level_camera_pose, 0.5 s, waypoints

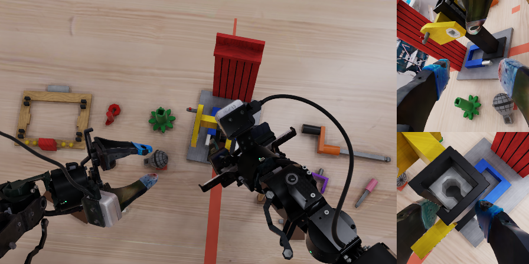R 44 810 272, -38 71 59, 84 0 54, 33. L -74 779 222, 92 18 36, 13 71 -69, 44. Camera 909, 0 94 33, 100 0 0
R511702318462571559584500554033 L482695305592518536513571431044

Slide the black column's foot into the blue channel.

R512706316463574556584501554000
